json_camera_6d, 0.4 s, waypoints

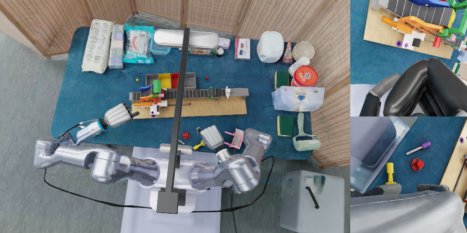R 131 101 1238, -44 15 89, -46 -88 -8, 28, tips -12 99 118, -23 129 134, -28 81 85, -45 82 78, -63 85 73. L -192 -4 1176, 59 4 81, 73 -45 -51, 29, tips -4 91 121, 14 122 147, 16 84 79, 34 89 74, 51 87 66. Camera 1304, 0 -29 -96
{"right": {"position": [0.131, 0.101, 1.238], "rotation": [-0.770, 0.446, -0.455, -0.463, -0.883, -0.083], "gripper": 0.028, "thumb": [-0.012, 0.099, 0.118], "index": [-0.023, 0.129, 0.134], "middle": [-0.028, 0.081, 0.085], "ring": [-0.045, 0.082, 0.078], "little": [-0.063, 0.085, 0.073]}, "left": {"position": [-0.192, -0.004, 1.176], "rotation": [-0.345, -0.891, 0.294, 0.731, -0.452, -0.512], "gripper": 0.029, "thumb": [-0.004, 0.091, 0.121], "index": [0.014, 0.122, 0.147], "middle": [0.016, 0.084, 0.079], "ring": [0.034, 0.089, 0.074], "little": [0.051, 0.087, 0.066]}}

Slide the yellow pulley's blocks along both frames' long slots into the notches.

{"right": {"position": [0.139, 0.123, 1.255], "rotation": [-0.770, 0.472, -0.429, -0.489, -0.869, -0.077], "gripper": 0.034, "thumb": [-0.011, 0.100, 0.117], "index": [-0.023, 0.128, 0.134], "middle": [-0.028, 0.081, 0.085], "ring": [-0.045, 0.082, 0.078], "little": [-0.063, 0.085, 0.073]}, "left": {"position": [-0.192, -0.004, 1.177], "rotation": [-0.346, -0.891, 0.293, 0.730, -0.452, -0.513], "gripper": 0.034, "thumb": [-0.005, 0.092, 0.120], "index": [0.014, 0.122, 0.147], "middle": [0.016, 0.084, 0.079], "ring": [0.034, 0.089, 0.074], "little": [0.051, 0.087, 0.066]}}
